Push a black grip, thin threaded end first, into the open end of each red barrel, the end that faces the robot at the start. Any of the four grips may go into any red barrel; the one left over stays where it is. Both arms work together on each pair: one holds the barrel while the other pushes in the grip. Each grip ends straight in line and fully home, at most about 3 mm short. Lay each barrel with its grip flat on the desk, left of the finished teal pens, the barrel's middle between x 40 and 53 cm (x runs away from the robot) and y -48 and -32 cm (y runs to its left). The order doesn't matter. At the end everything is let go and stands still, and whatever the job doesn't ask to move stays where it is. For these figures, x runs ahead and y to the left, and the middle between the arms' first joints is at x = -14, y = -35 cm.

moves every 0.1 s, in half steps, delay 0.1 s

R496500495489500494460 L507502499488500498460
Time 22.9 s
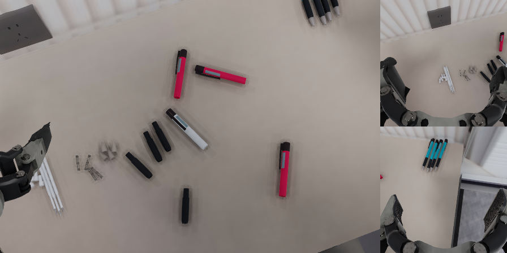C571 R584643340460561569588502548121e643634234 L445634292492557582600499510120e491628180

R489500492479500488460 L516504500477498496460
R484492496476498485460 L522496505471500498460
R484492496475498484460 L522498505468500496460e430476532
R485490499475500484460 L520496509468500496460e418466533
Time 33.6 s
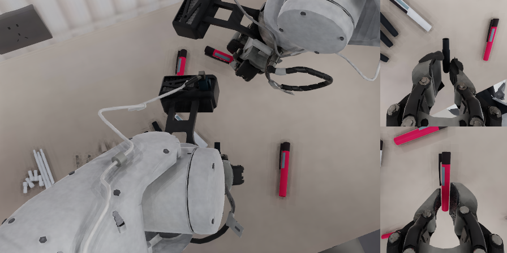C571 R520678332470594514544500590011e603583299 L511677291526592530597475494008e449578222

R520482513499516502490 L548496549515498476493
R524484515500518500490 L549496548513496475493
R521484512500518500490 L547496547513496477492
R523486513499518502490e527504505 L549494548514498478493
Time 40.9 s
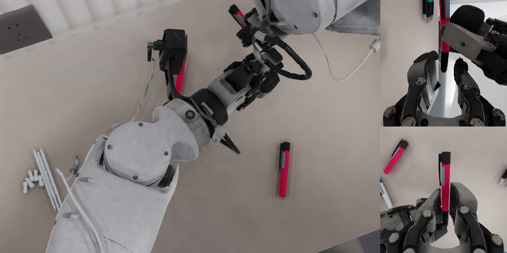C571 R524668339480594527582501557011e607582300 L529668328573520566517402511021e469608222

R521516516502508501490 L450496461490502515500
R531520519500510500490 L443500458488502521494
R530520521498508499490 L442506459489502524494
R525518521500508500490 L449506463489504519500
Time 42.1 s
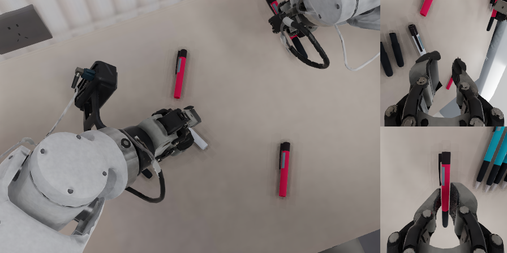C571 R540681350486594531591501540011e612589299 L499675307552570549562430535016e450593208

R515520510500510500490 L476504485484504530500
R507518504500506500490 L483502489484506530500
R505516503500506500490 L484504491484504530500
R502512501 L491502495484504530500
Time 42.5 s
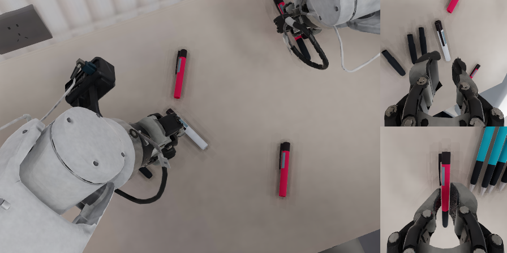C571 R542684351487594531593500536011e612591298 L494677303537584538575448542016e449589211

R500512500 L492502493484504530500
R499510502 L495500497484506530500e514498537
R500510500 L495502497484506530500e520498543
R500508500 L499504502485502528500
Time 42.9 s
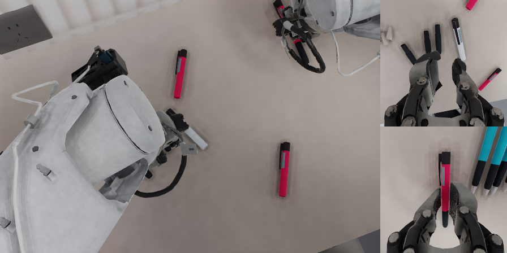C571 R542687351488594532594500535011e610593297 L492678301518595526585472544016e451587219

R500508500 L496506500484504530500
R501506498 L498508499486504526500
R502502496 L496508503487502523500
R502500496500500500514 L499504502492502514500
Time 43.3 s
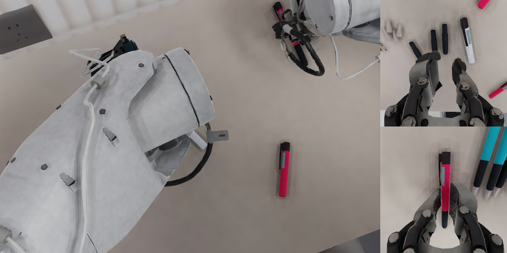C571 R542688350488594531594500535011e610594297 L491680301499599514589495545016e456586228

R502498501500500500510 L500500504
R502498501500500500506 L496500503
hold
hold
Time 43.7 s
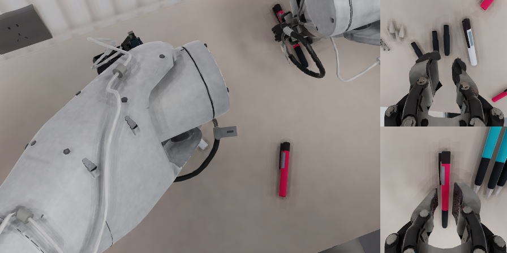C571 R542688350488594531593501535020e611593297 L491680301495599512590499544016e458585232

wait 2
R500472500 L499502502
R499446497500504500500 L499506502
R494446474502506501500 L499508502
R489460446499506502500 L499508502
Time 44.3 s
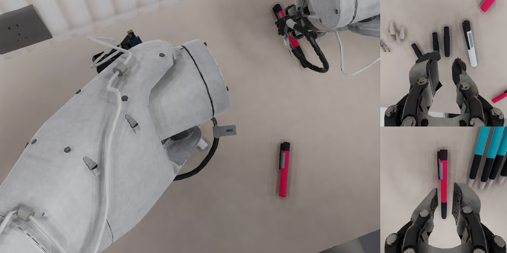C571 R542681348490594533595499532020e614591299 L491681302494599512590500544016e458585232

R487474440 L500506500
R488486443499504502500 L500506500
R490496435502506501500 L500508500
R489506421499506502500 L501508503
